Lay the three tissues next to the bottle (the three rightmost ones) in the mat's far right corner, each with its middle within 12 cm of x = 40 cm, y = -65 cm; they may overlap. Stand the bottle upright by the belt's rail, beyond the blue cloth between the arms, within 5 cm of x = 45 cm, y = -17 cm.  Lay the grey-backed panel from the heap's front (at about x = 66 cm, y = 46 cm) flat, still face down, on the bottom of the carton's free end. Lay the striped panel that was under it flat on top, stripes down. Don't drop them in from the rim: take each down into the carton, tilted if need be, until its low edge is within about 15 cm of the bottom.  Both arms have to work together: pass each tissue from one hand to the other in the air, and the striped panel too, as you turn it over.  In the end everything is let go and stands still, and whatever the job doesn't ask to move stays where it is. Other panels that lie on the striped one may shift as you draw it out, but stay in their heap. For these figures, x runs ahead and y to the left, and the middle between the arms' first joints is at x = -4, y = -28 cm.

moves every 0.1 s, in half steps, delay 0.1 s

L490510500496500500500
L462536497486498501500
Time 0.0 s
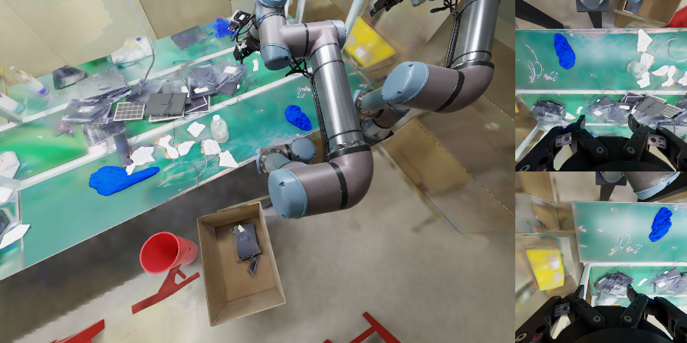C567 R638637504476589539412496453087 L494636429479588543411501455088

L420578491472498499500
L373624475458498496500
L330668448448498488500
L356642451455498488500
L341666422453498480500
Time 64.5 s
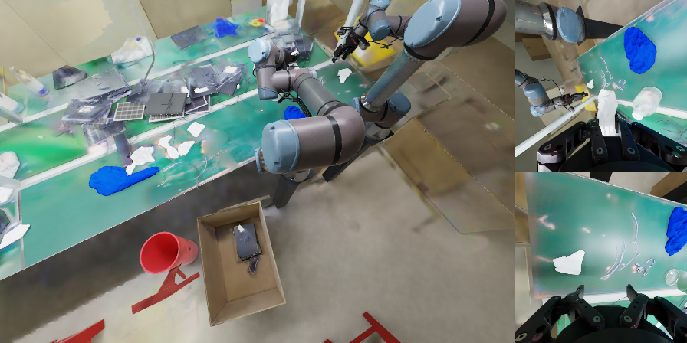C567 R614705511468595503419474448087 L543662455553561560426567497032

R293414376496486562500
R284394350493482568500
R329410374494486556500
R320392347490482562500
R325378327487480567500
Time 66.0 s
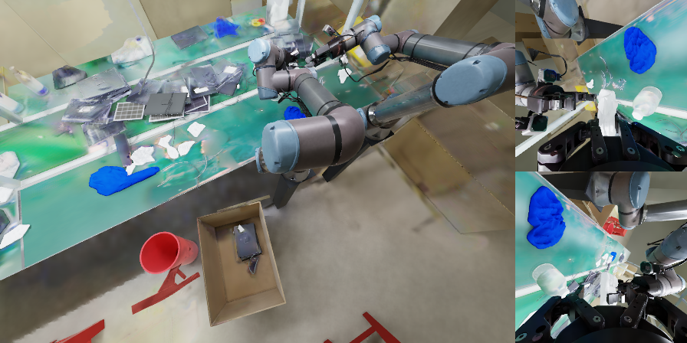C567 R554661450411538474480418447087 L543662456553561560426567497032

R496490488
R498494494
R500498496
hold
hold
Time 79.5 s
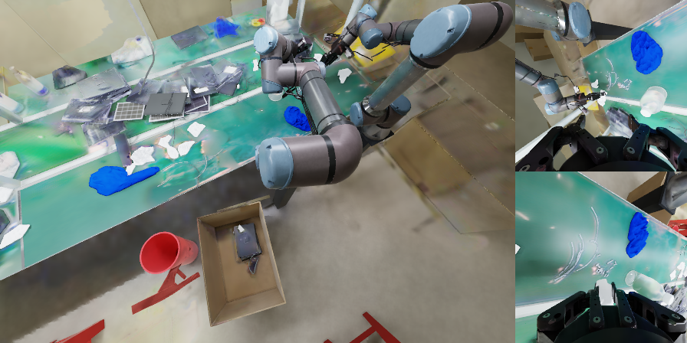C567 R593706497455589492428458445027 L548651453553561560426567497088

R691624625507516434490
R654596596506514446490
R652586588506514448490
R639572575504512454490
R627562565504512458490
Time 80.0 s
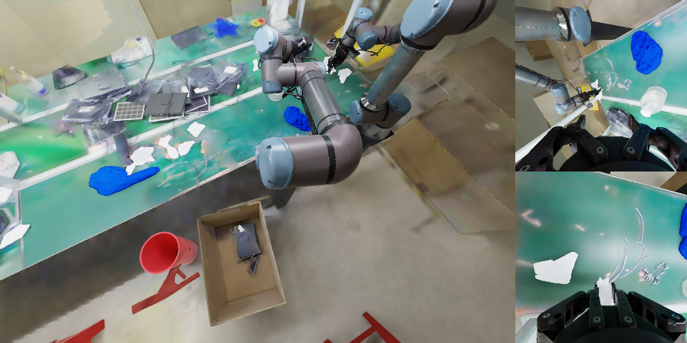C567 R617722513483599498415485450027 L548651453553561560426567497088

R602548550503508468490
R569532533501506478490
R541518518502504488490
R522510509500502494490
R510504504
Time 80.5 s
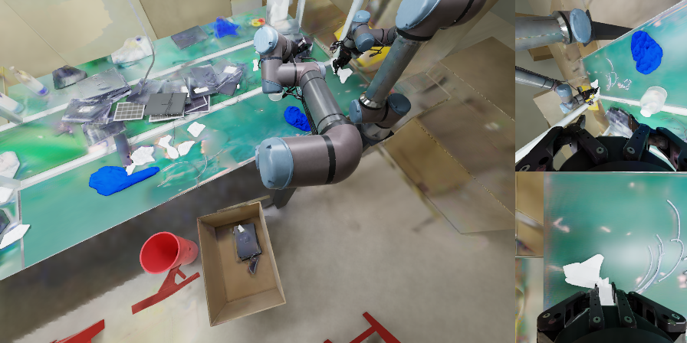C567 R631729520499600500411499454027 L548651453553561560426567497088

R506502502
hold
hold
hold
hold
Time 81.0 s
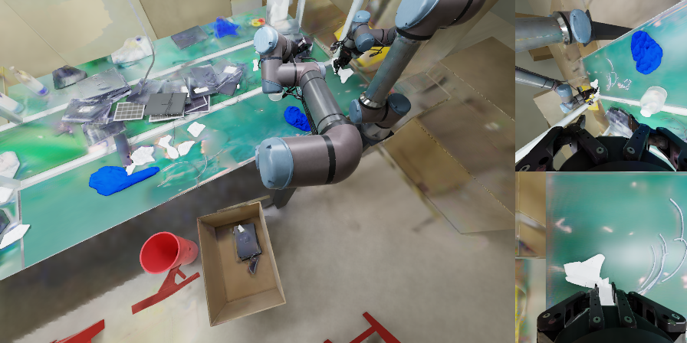C567 R632729521500600500411500454027 L548651453553561560426567497088

hold
L490504506498498500500
L457516526492490504500
L404536552486478511500
L335560576477466519500
L261590589467454527500
L293578572473460523500
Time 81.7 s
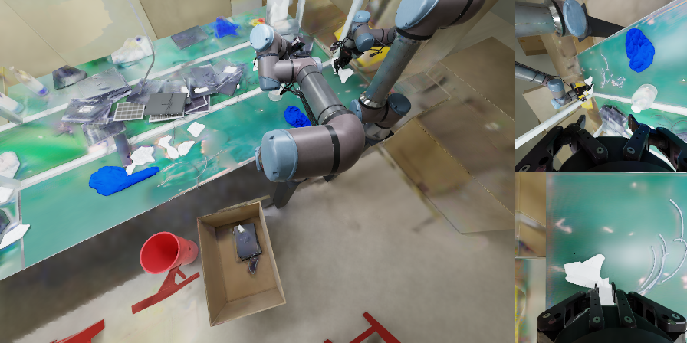C567 R632729521500600500411500454027 L535656459543567560424563485088

L238604562463454525500
L301580540473466519500
L239610524463458521500
L298586512471468515500
L229624488459460520500
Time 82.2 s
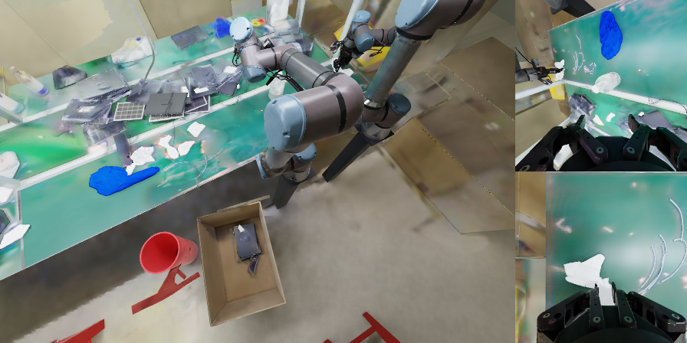C567 R632729521500600500411500454027 L504669467524580555423550461088

L287598482468468513500
L224636449457462516500
L286606452466470511500
L230644410454464512500
L295612424464472509500
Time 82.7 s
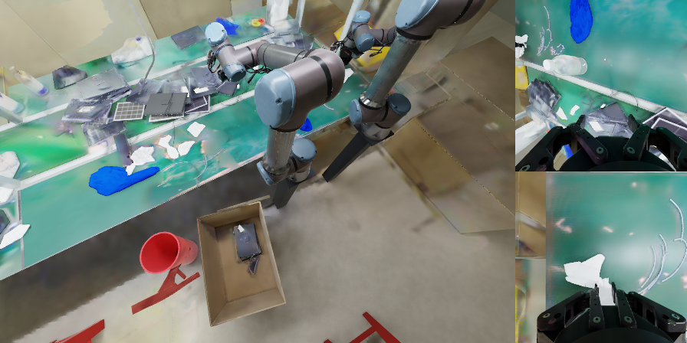C567 R632729521500600500411500454027 L468686463508591542429534439088

L253646379456468508500
L314612399466476505500
L284640358458472504500
L340606386468480501500
L320628353462476499500
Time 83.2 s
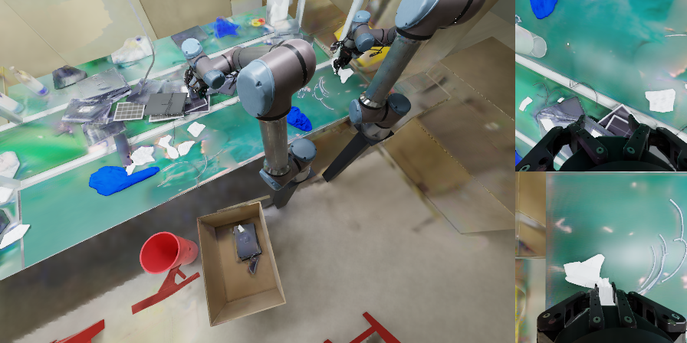C567 R632729521500600500411500454027 L432707446499598521439516422088

L323634333462478497500
L363608363470482497500
L377602365472484495500
L410580391478488497500
L439556422484492497500
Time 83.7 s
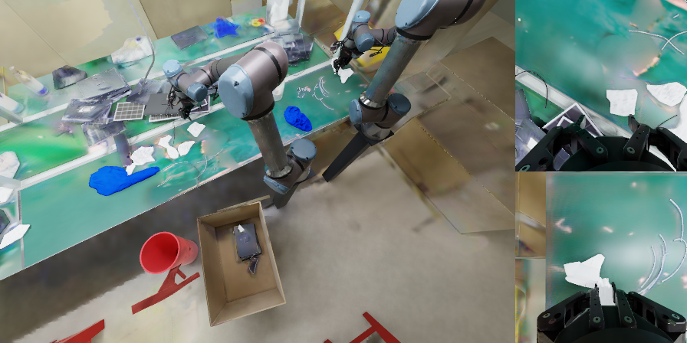C567 R632729521500600500411500454027 L410724425500600504447503415088

L462534451490494498500
L479518473494496500500
L489508486
L494504494
L496502498
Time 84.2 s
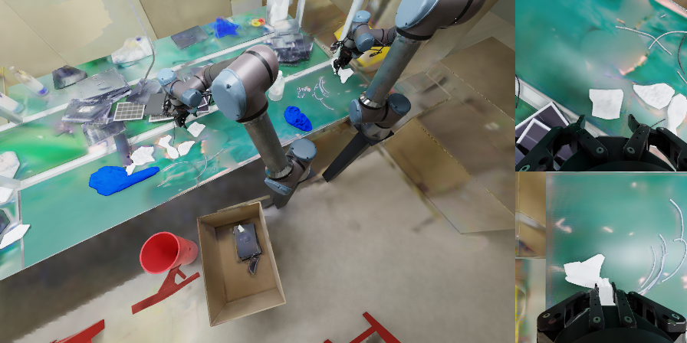C567 R632729521500600500411500454027 L406728419500600500449500414088

hold
hold
hold
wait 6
R500500500500500500526 L500510500
R500500500500500500526 L500522500
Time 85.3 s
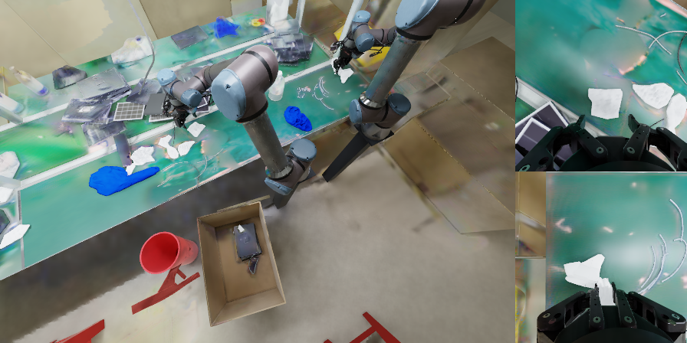C567 R632729521500600500411500454027 L405728419500600499450499414088

R500500500500500500526 L498534500502502498500
R500500500500500500526 L498544498
R500500500500500500526 L498550498
R500500500500500500510 L496552498
L498548498
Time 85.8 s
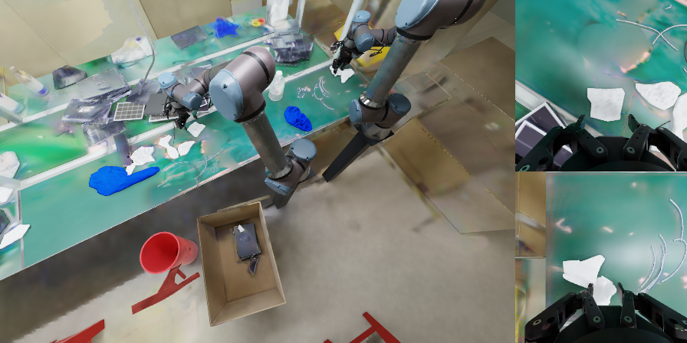C567 R632729521500600500411500454053 L405734420500600500449500414088

L498546498
L500544498
L500532498
L500520498
R500496500 L500508498498500500492
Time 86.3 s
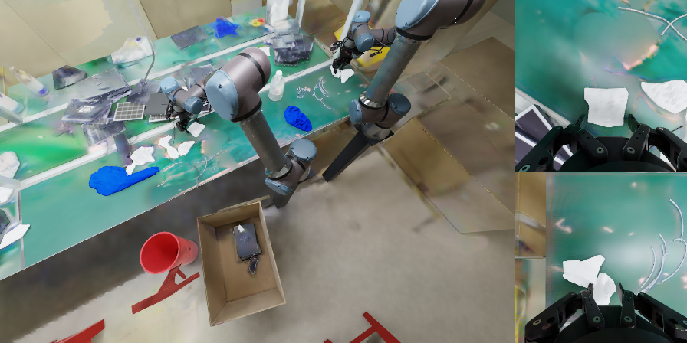C567 R632729521500600500411500454053 L405739420500600500449501414088

R500492500 L500500498498500500492
R500480500 L500494498498500500483
R500470500 L500492498500500500483
R500464502500500500534 L500488500500500500477
R500462502500500500534 L500486500500500500480
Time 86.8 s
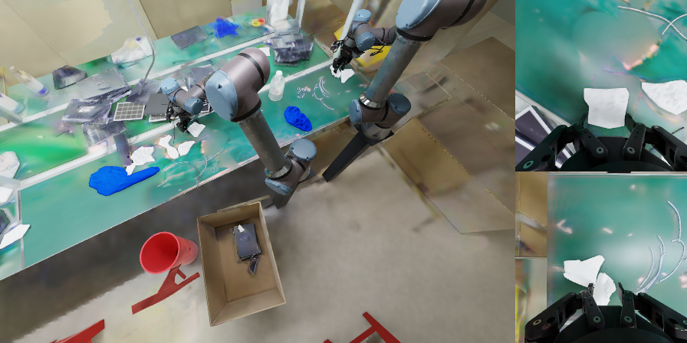C567 R632728520500600500411500454053 L405740419501600500449500414077

R500470502500500500534 L500486500500500500470
R500480502500500500534 L502488500500500500472
R500488502500500500526 L502490500500500500460
R500494502500500500510 L502492498500500500460
L502492498500500500460
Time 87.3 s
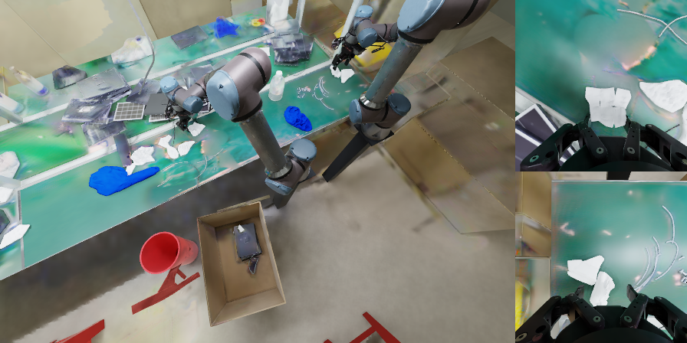C567 R632724520500600499411499454087 L405738419500600500449500414062

L500490500500500500460
L500488498500500500460
L500488500500500500466
L500486500500500500473
L500486500500500500475
